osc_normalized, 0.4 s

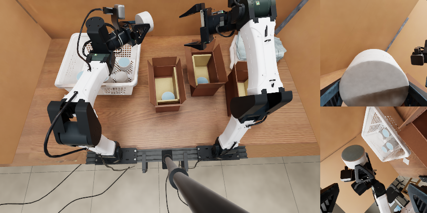R 409 -69 375, 25 85 -47, -65 -21 -73, 90. L 471 88 349, 60 -80 -3, -71 -55 45, 72. Camera -27 33 790, 34 -1 -94, -3 -100 0

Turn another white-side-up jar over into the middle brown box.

[-0.052, 0.142, -0.050, 0.146, 0.105, 0.153, -1.00, -0.115, -0.084, -0.081, -0.178, 0.132, -0.173, 0.33]
